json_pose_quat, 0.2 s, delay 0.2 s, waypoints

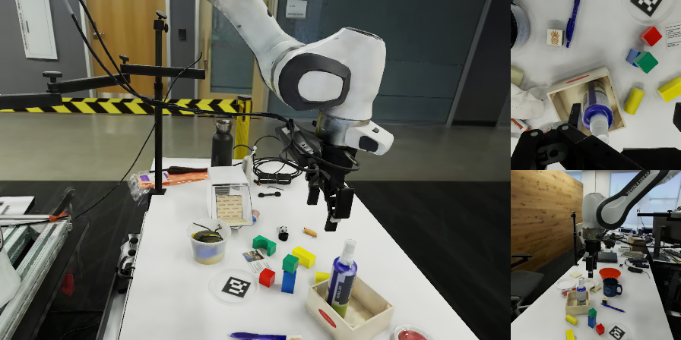R 606 58 247, -3 3 -100, -7 100 3, 89. Camera 354 -507 607, 18 90 -41, 98 -15 9
{"arm": {"position": [0.606, 0.058, 0.247], "rotation": [0.013, 0.037, -0.999, -0.016], "gripper": 0.089}}

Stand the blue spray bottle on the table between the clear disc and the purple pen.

{"arm": {"position": [0.631, 0.046, 0.238], "rotation": [0.011, 0.039, -0.999, -0.010]}}
